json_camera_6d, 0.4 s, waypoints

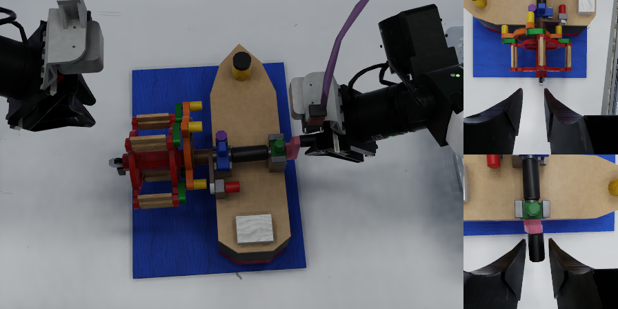R 104 -18 784, -78 20 59, -7 -97 24, 27. L -164 -53 674, 76 19 63, 7 93 -37, 24. Camera 860, 1 -37 -93
{"right": {"position": [0.104, -0.018, 0.784], "rotation": [-0.623, -0.147, -0.768, -0.067, -0.969, 0.240], "gripper": 0.027}, "left": {"position": [-0.164, -0.053, 0.674], "rotation": [0.651, -0.326, -0.686, 0.073, 0.926, -0.370], "gripper": 0.024}}

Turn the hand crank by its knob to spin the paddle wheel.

{"right": {"position": [0.106, -0.018, 0.785], "rotation": [-0.637, -0.144, -0.757, -0.067, -0.968, 0.240], "gripper": 0.027}, "left": {"position": [-0.163, -0.053, 0.674], "rotation": [0.654, -0.320, -0.685, 0.067, 0.927, -0.369], "gripper": 0.024}}
